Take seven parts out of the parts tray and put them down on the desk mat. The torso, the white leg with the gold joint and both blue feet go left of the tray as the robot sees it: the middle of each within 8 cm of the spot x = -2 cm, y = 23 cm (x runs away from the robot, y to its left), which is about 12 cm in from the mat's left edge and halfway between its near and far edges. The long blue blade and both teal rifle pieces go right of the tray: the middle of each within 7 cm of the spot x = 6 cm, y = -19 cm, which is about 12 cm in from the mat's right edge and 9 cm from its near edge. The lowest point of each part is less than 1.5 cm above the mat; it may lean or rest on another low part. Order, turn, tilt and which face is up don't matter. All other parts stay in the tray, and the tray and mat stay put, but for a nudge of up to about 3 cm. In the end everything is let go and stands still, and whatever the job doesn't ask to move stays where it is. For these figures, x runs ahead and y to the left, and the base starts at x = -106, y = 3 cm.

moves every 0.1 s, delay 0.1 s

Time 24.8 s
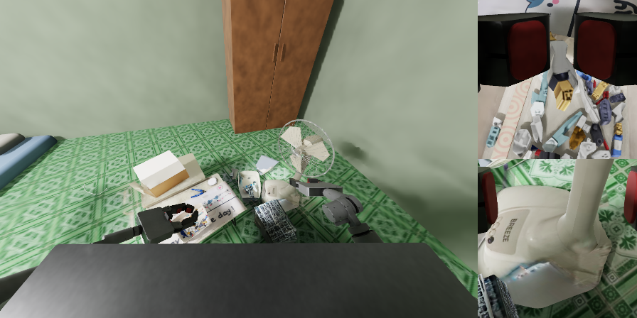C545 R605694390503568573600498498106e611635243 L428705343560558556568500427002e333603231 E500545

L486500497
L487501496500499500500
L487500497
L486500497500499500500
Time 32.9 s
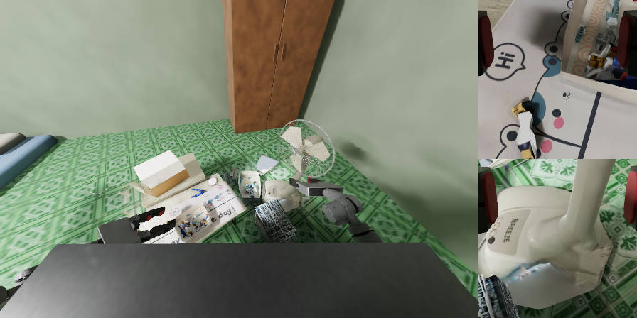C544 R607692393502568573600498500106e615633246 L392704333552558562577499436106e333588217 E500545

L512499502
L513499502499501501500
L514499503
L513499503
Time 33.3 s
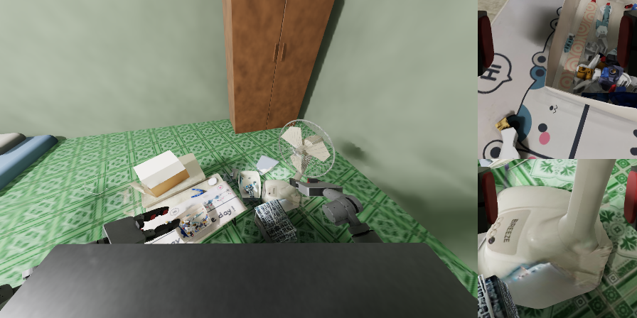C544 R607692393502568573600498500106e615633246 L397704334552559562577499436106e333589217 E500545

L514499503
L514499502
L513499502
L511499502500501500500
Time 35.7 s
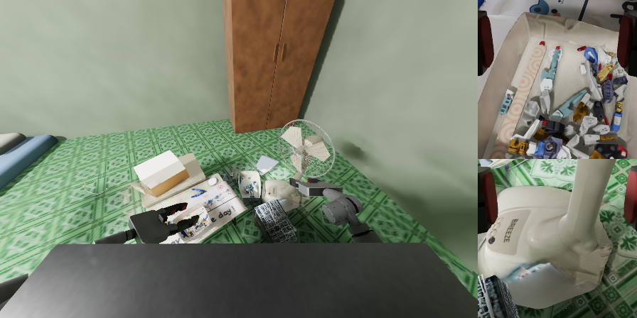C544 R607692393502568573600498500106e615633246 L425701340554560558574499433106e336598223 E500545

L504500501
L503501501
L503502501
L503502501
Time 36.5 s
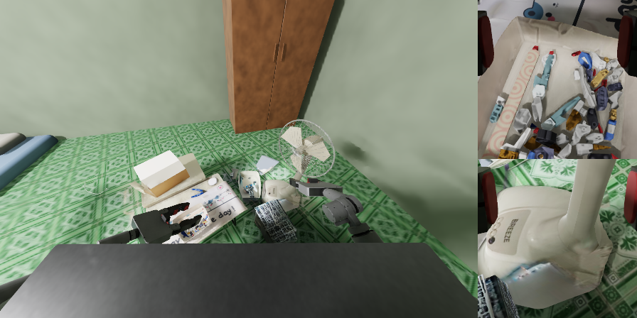C544 R607692393502568573600498500106e615633246 L428702340555560558574498433106e337600224 E500545

L502503501
L502502501
L502501500
hold
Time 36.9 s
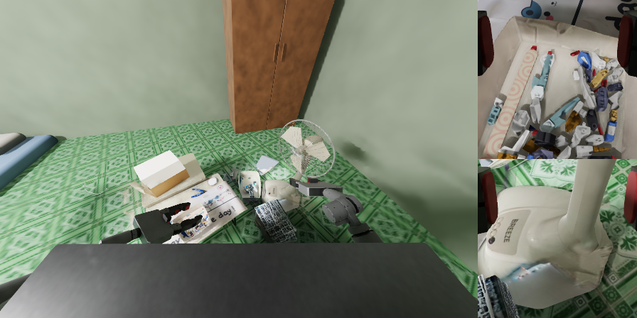C544 R607692393502568573600498500106e615633246 L429703340555560558573499432106e338601225 E500545

hold
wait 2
L499504503501497499495
L498507505501493499495
L497509505501492499495
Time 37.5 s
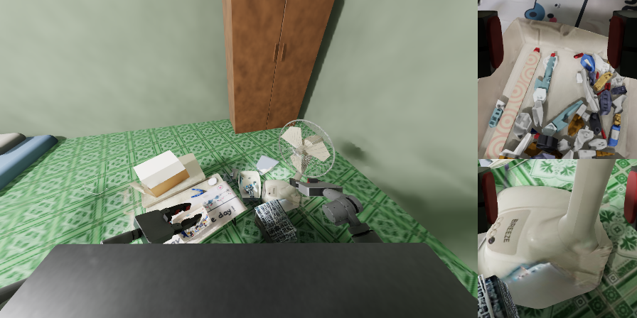C544 R607692393502568573600498499106e615633246 L429704342553560560576499434099e340603222 E500545

L497509505502492498495
L497508505502492498495
L498508505502492499495
L498508505502492499495
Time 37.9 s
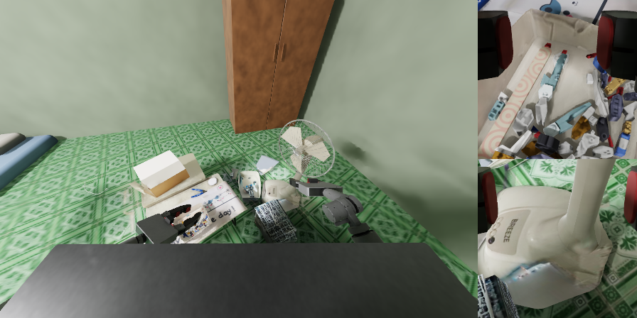C544 R607692393502568573600498500106e615633246 L428708344547557568583499444083e352612212 E500545

L498508505502492498495
L497508505502492498495
L497508505502492499495
L499509503501495499495
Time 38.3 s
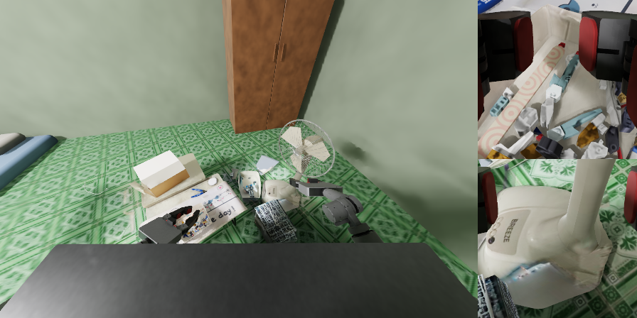C544 R607692393502568573600498499106e615633246 L426711346539554575589499454060e366619204 E500545

L501509500500499500495
L500509500500500500495
L500509501500500500495
L500509500500500500512
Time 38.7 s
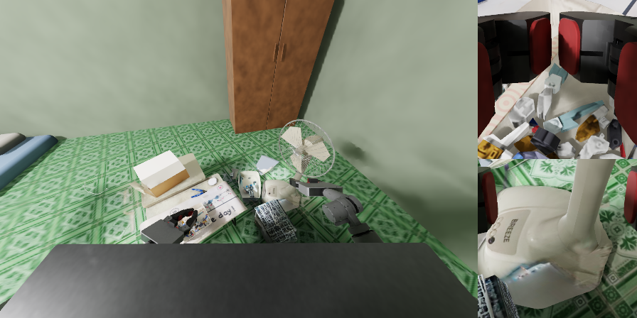C544 R607692393502568573600498500106e615633246 L426716346537554576590499456034e372621203 E500545

L500509500500500500495
L500509500500500500513
L500508501500500500495
L500508500500500500522
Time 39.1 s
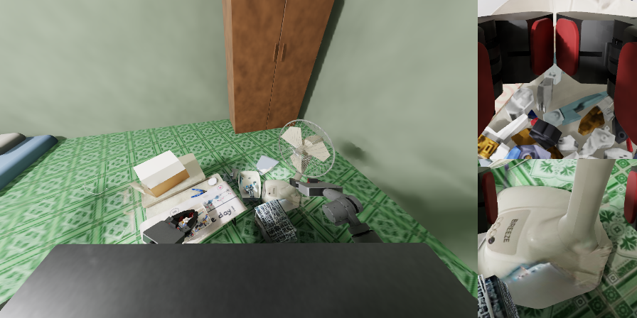C544 R607692393502568573600498500106e615633246 L426720346537554575590500456024e374623204 E500545

L500507500500500500495
L500507500500500500509
L500507501
L502505499
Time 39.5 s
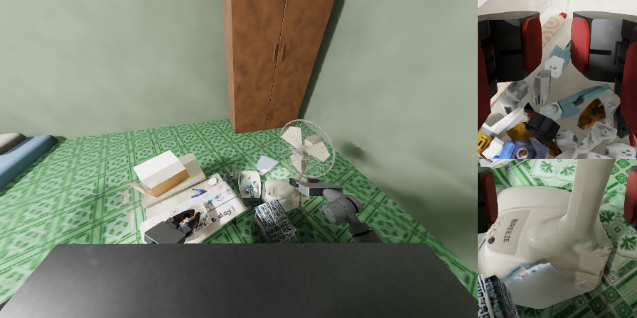C544 R607692393502568573600498500106e615633246 L427722346538553576590500456033e375624205 E500545

L503503498
L504503497500500500517
L504503496
L503504496500500500505
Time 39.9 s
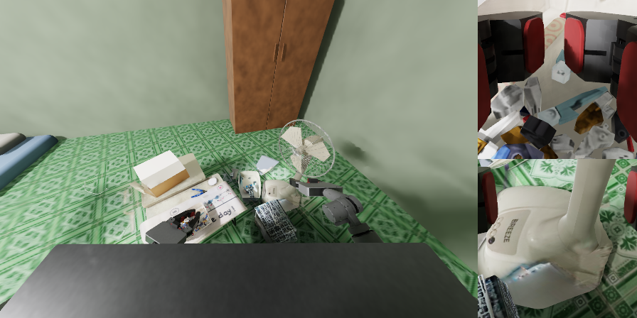C544 R607692393502568573600498500106e615633246 L428722347537552576590499456028e377624205 E500545

L503504495
L502504496499500500505
L500504497
L498505497500500500495
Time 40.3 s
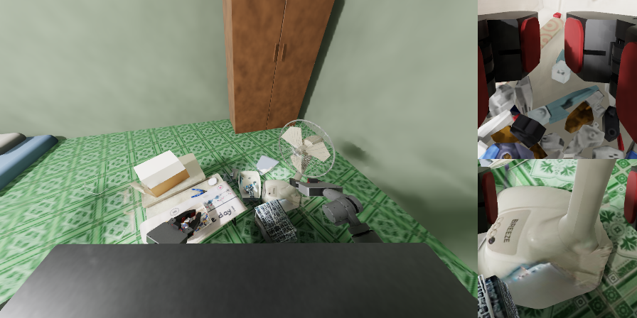C544 R607692393502568573600498500106e615633246 L429722346538552577590500456031e379625205 E500545

L498506497500499500495
L499506497499499500495
L500505498499500501495
L501504499499500500496
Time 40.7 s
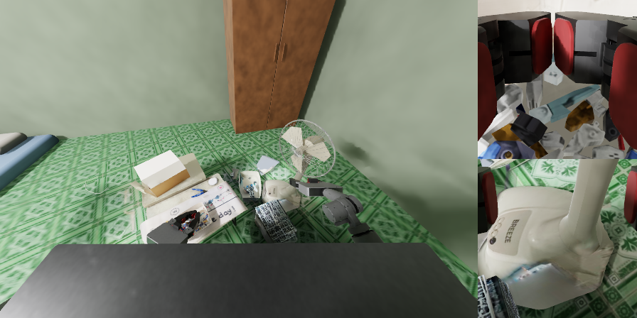C544 R607692393502568573600498499106e615633245 L429723346537551577590499457011e380625204 E500545

L499505499499500501495
L500502500500500501496
L500503500
L501502500
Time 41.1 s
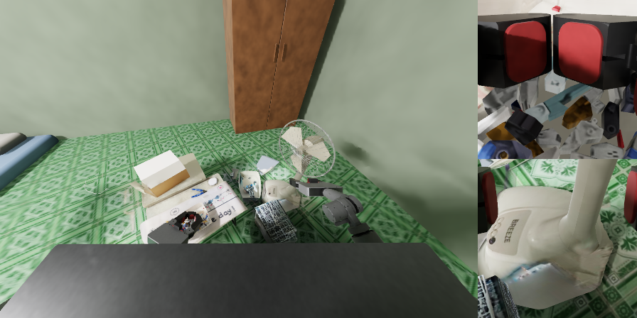C544 R607692393502568573600498499106e615633246 L430724345537552577590499457001e380625205 E500545

L502502500499500500508
L501501500
hold
hold
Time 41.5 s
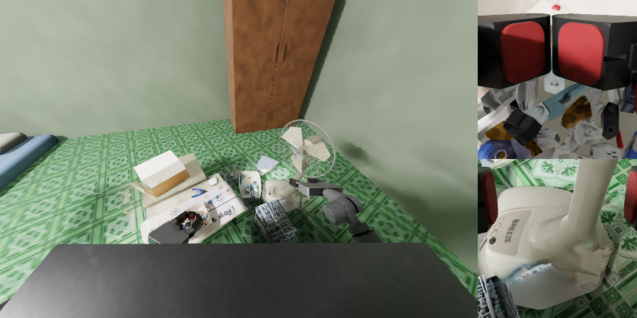C544 R607692393502568573600498500106e615633246 L430724346537553577590499457001e380625205 E500545

hold
L500496502
L502490504
L502491503
L500490501
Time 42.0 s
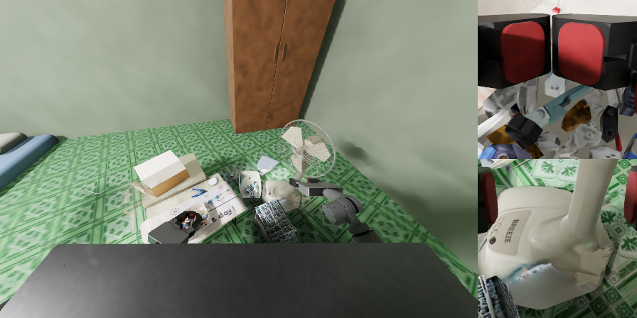C544 R607692393502568573600498499106e615633246 L430723346537553576590499457001e379625205 E500545

L500487501
L500490500
L500490500
L500488500
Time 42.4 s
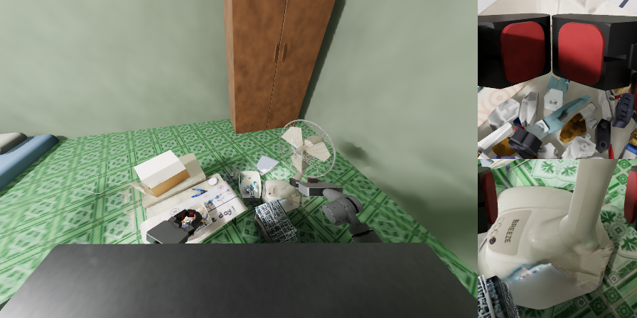C544 R607692393502568573600498499106e615633246 L431718346537553576590499457001e377624203 E500545

L500485500
L500486500
L500486500
L500486500
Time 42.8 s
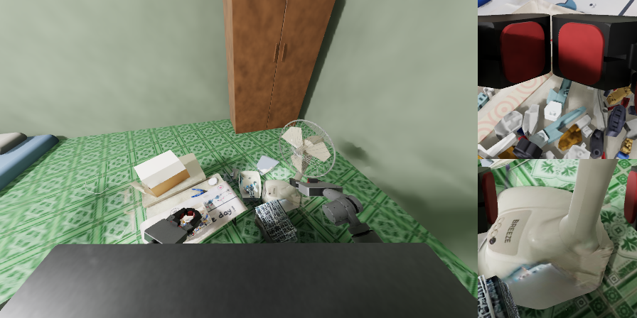C544 R607692393502568573600498499106e615633246 L431713346537553576590499457001e375622202 E500545

L500490500
L500490500
L500487500
L500486500
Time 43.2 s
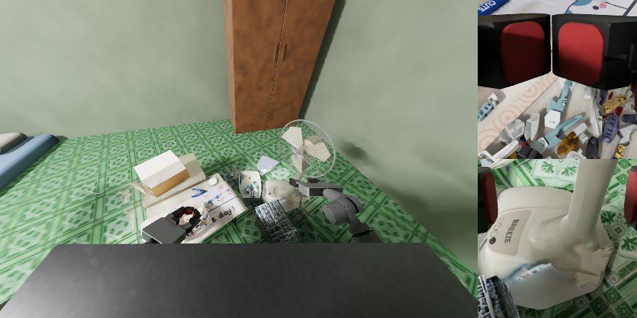C544 R607692393502568573600498500106e615633246 L430708346537553576590499457001e372620201 E500545

L500488500
L500494500
hold
hold
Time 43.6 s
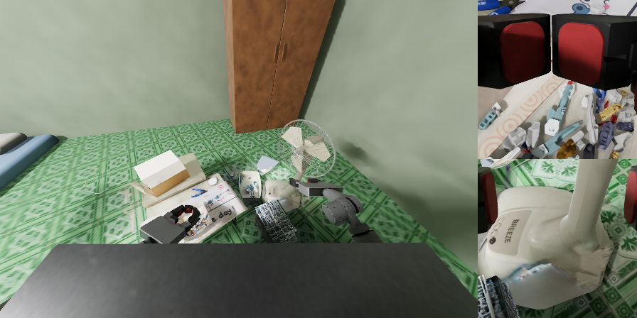C544 R607692393502568573600498499106e615633246 L431704347537553576590499457001e371619200 E500545

hold
L500499500501500500540
L500499500501500500540
L500499500500500500540
L500498500500500500540
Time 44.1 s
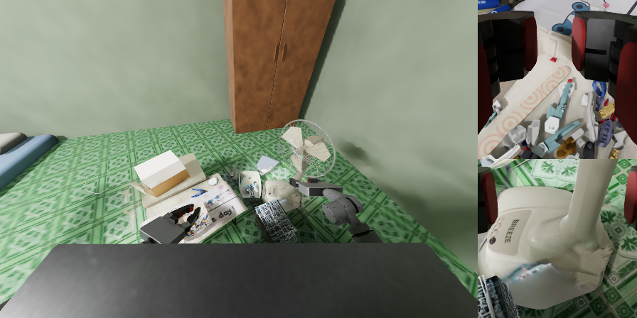C544 R607692393502568573600498499106e615633246 L430704346537553576590499457055e371619200 E500545

L500499500500500500540
L500500500500500500527
L500500500500500500510
hold
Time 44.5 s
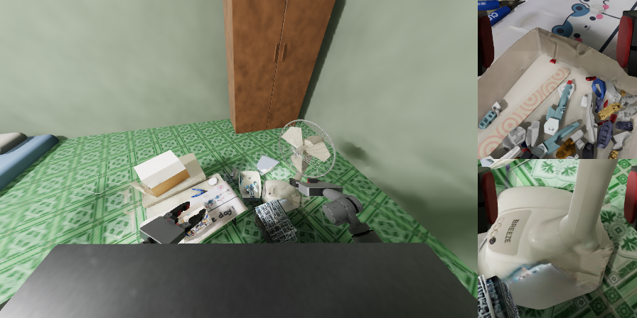C544 R607692393502568573600498499106e615633245 L431704346537553576590499457106e372619199 E500545

hold
L496499498497494501500
L493499495494488503500
L492500493492486503500
L491499494492485502500
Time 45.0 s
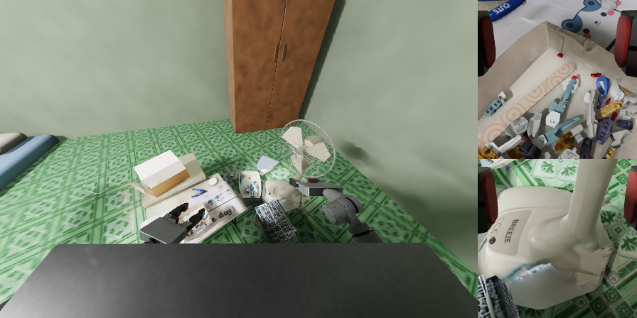C544 R607692393502568573600498499106e615633245 L429703345527558576594499467106e381621196 E500545

L491500493492485502500
L490499494492485502500
L489497496492485502500
R499498501e499495499 L491497494492484501500e496511528
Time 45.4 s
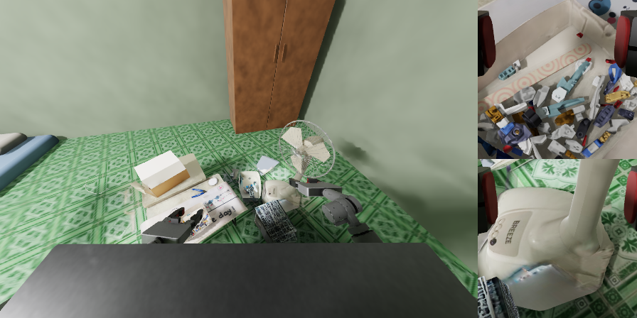C545 R603691393502568573600498499106e610631245 L421703344510568572599499488106e390622198 E500545

L491496496492485501500e498515532
L491497495492486500500
L488497496492485499500e535509521
L492497495493486499500e538506520
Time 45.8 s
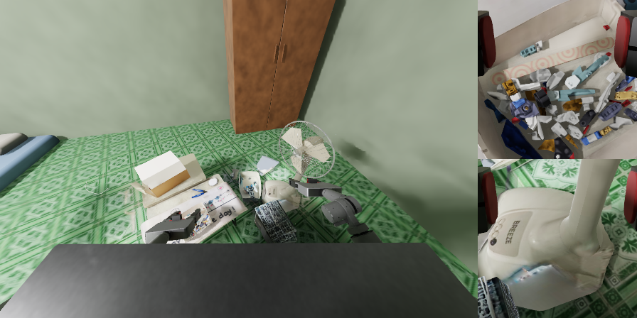C545 R603692393502568573600498499106e610631245 L417703342493577564599500510106e394629210 E500545

L496498496496491499500
L496499497496492499500
L495499497495490498500e511505525
L494498497495491498500e504505529
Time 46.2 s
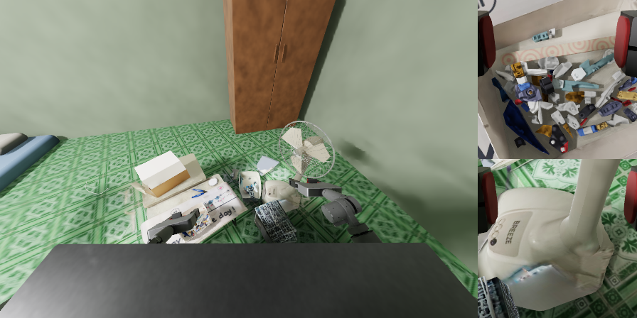C545 R603692393502568573600498499106e610631245 L415702340486582556597499525106e406631217 E500545

L494498498495492499500
L496499497496492499500
L497499497497492499500e498502523
L496499497497493499500e490503526
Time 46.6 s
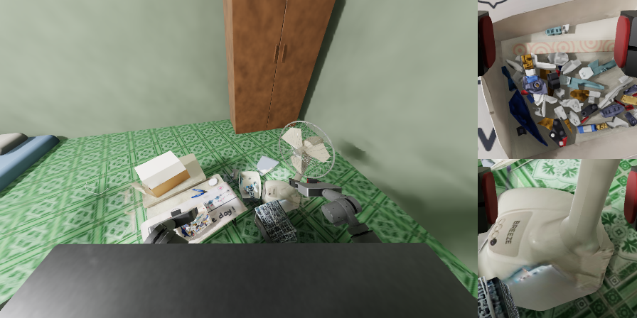C545 R603692393502568573600498499106e610631245 L413702339481585549593500537106e410632226 E500545

L496498499498496499500
L498499499498496499500
L498500498497495499500e497500519
L497500499497494498500e492501522
